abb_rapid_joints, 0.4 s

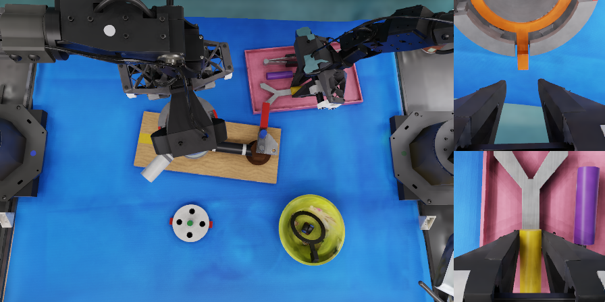R joints -42 7 49 60 29 -103, 155 -171 20, -10 48 -87, 98 18 -1, 16. L joints 5 11 -4 13 86 80, 84 71 200, 21 7 -97, -24 97 2, 24. Camera -129 7 668, 21 -3 -98, 1 -100 3
T_ROB_R: MoveAbsJ [-41.7,6.6,48.8,59.6,29.2,-103.3], vmax, fine, tool0;
T_ROB_R: g_MoveTo 15.8;
T_ROB_L: MoveAbsJ [5.4,11.2,-4.4,12.5,85.5,80.4], vmax, fine, tool0;
T_ROB_L: g_MoveTo 24.2;

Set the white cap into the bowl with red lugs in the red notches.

T_ROB_R: g_MoveTo 0.0;
T_ROB_L: MoveAbsJ [0.9,9.2,-10.3,8.6,90.7,73.0], vmax, fine, tool0;
T_ROB_L: g_MoveTo 24.1;
